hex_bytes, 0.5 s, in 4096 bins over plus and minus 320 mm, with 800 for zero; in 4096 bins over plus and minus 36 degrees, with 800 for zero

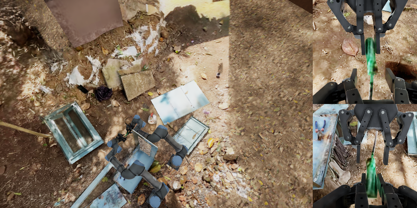R -410 2216 546, -48 64 -60, -78 0 63, 22. L -446 2223 507, 47 73 50, 73 0 -68, 51. Camera 2518, 0 91 41, 100 0 0

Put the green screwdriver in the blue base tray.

800800800800800800FEF8038028018017F97F8FFF
